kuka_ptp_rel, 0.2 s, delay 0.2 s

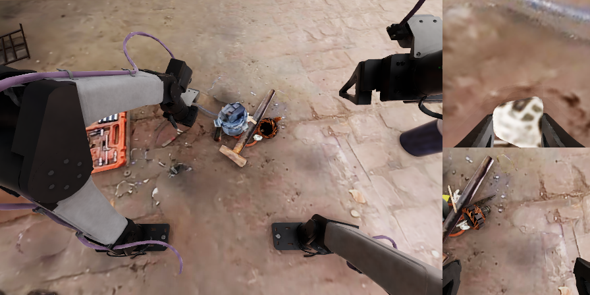R joints -13 75 91 -78 -6 -12, 282 -297 301, 48 0 -88, 2 -100 1, 90. L joints -19 113 73 -37 -1 0, 384 123 32, 22 -6 -97, -33 -95 -1, 35. Camera 60 -1 554, 38 0 -92, -1 -100 0

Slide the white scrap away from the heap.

L: PTP_REL {A1 0.00, A2 0.56, A3 -0.64, A4 1.27, A5 0.00, A6 0.00}
L: GRIP(0.0)
